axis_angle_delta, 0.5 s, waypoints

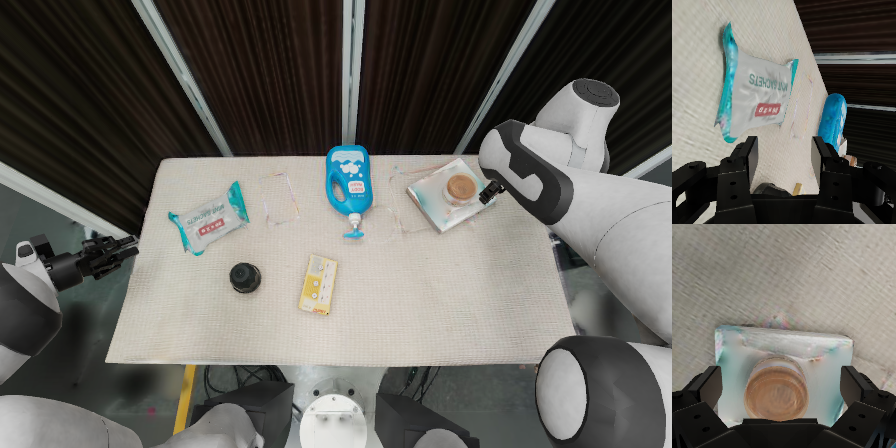R 617 -340 186, 0 1 -100, -66 75 0, 85. L 393 530 146, 64 -61 -47, 34 -33 88, 40. Camera 205 12 908, 37 4 -93, 10 -99 0

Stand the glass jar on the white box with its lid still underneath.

right position: -0.2 -0.1 0.1; rotation: -0.77 0.35 0.54 0.7; gripper: 8.5
left position: 0.0 0.0 0.0; rotation: 0.86 -0.50 -0.12 0.1; gripper: 4.0
